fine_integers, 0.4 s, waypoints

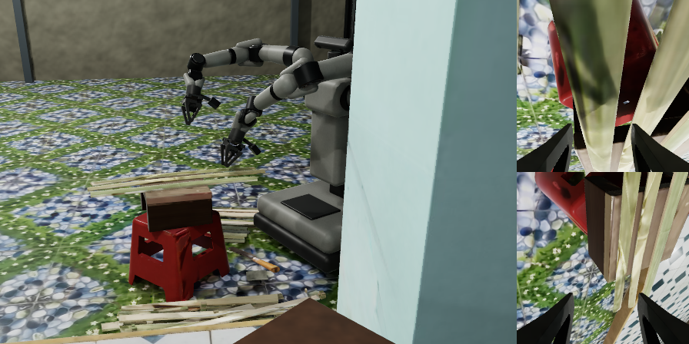R 445 -307 537, 38 38 -84, 17 87 47, 47. L 377 -152 395, 47 4 -88, 22 96 16, 44. Camera 1286 1455 1032, -52 -78 -34, -84 55 0
44501,-30709,53687,3723,27071,6368,4725,37721,-15201,39478,3547,26320,1466,4389

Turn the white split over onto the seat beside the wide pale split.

44497,-30718,53665,3735,27080,6361,4765,52948,-7961,42943,1869,25636,-233,4446
